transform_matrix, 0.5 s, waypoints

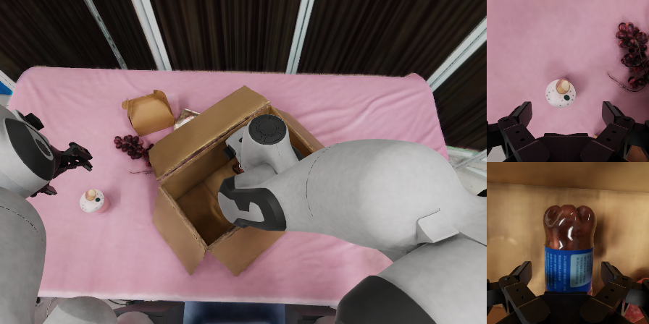R 417 -49 42, 1 3 -100, 68 -73 -2, 85. L 368 389 176, 0 0 -100, 66 -76 0, 85. Camera 161 -19 855, 36 0 -93, 2 -100 1
right matrix: 0.733 0.680 0.014 0.417 0.679 -0.733 0.035 -0.049 0.034 -0.016 -0.999 0.042; gripper: 0.085
left matrix: 0.755 0.655 -0.003 0.368 0.655 -0.755 0.000 0.389 -0.002 -0.002 -1.000 0.176; gripper: 0.085

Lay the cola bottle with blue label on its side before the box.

right matrix: 0.738 0.674 0.035 0.423 0.673 -0.738 0.035 -0.049 0.050 -0.002 -0.999 0.040; gripper: 0.023
left matrix: 0.757 0.653 -0.005 0.367 0.653 -0.757 -0.002 0.389 -0.005 -0.001 -1.000 0.176
